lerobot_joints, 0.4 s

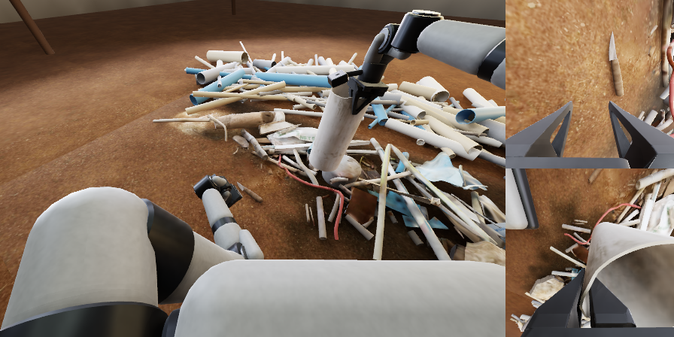R joints -73 38 -52 -67 -9 15 -93, 600 -252 463, -6 4 -100, 100 3 -6, 5. L joints 7 -26 25 -94 3 69 3, 524 144 81, 40 -24 -89, 47 -77 42, 59. Torso joints 41. Base. Camera 63 62 762, 69 0 -72, 0 -100 1
{"right_j1.pos": -73.3, "right_j2.pos": 38.2, "right_j3.pos": -52.3, "right_j4.pos": -66.7, "right_j5.pos": -9.2, "right_j6.pos": 14.8, "right_j7.pos": -93.3, "right_grip.pos": 6, "left_j1.pos": 7.2, "left_j2.pos": -26.1, "left_j3.pos": 24.9, "left_j4.pos": -93.6, "left_j5.pos": 3.4, "left_j6.pos": 68.9, "left_j7.pos": 3.0, "left_grip.pos": 65, "t1.pos": 41.0, "forward.pos": 0.0, "left.pos": 0.0, "turn_left.pos": 0.0}

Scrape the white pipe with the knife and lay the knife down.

{"right_j1.pos": -73.3, "right_j2.pos": 38.2, "right_j3.pos": -52.3, "right_j4.pos": -66.7, "right_j5.pos": -9.2, "right_j6.pos": 14.8, "right_j7.pos": -93.3, "right_grip.pos": 0, "left_j1.pos": 7.2, "left_j2.pos": -26.1, "left_j3.pos": 24.9, "left_j4.pos": -93.6, "left_j5.pos": 3.4, "left_j6.pos": 68.9, "left_j7.pos": 3.0, "left_grip.pos": 67, "t1.pos": 41.0, "forward.pos": 10.7, "left.pos": -16.7, "turn_left.pos": 0.5}
